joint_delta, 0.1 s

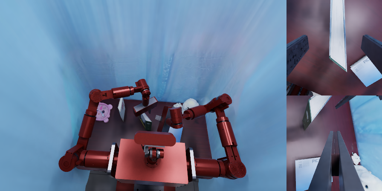R joints 5 96 20 -110 66 106 28, 321 -49 268, 52 23 -82, 85 -23 47, 0. L joints -32 102 23 -65 52 -79 79, 362 50 211, 6 1 -100, 56 -83 2, 73. Camera -140 38 1222, 55 3 -83, 7 -100 1

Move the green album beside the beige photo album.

R502501499499502501506500 L505507502520493490510499
